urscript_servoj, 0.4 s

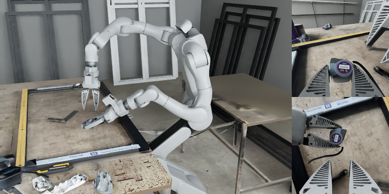R joints 38 -16 -112 -82 68 -60 37, 415 10 165, 9 15 -98, 98 -19 6, 57. L joints 83 10 9 -137 -8 62 0, 424 107 104, 83 -24 -50, -28 -96 1, 70. Base. Camera 398 1692 832, -17 -92 -34, -98 18 0
servoj([0.6546, -0.2861, -1.9466, -1.4271, 1.1830, -1.0467, 0.6543]) # right
rq_move(133) # right
servoj([1.4568, 0.1680, 0.1602, -2.3921, -0.1475, 1.0751, -0.0072]) # left
rq_move(106) # left
set_base([0.000, 0.000, 0.0000])

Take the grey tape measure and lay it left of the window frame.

servoj([0.7048, -0.3119, -2.0278, -1.5071, 1.1125, -0.9246, 0.7049]) # right
rq_move(131) # right
servoj([1.4985, 0.2361, 0.0252, -2.4181, -0.1948, 1.0614, -0.1078]) # left
rq_move(191) # left
set_base([0.000, 0.000, 0.0004])
